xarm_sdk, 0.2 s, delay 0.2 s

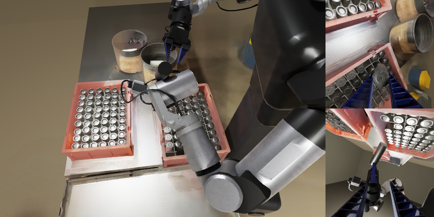R 318 -183 278, 14 91 -40, -95 1 -31, 44. L 356 -20 238, 22 -56 -80, -19 -82 53, 30. Camera 296 468 860, 6 -57 -82, -99 -10 0
right.set_servo_cartesian([318.0, -182.9, 277.5, -141.8, 59.8, -56.2])
right.set_gripper_position(362)
left.set_servo_cartesian([356.3, -20.0, 238.0, 146.3, -16.9, -2.3])
left.set_gripper_position(243)

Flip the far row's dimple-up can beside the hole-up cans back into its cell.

right.set_servo_cartesian([318.0, -185.1, 277.4, -142.0, 59.8, -56.4])
right.set_gripper_position(370)
left.set_servo_cartesian([352.1, -37.8, 224.4, 161.4, -22.6, -15.9])
left.set_gripper_position(0)
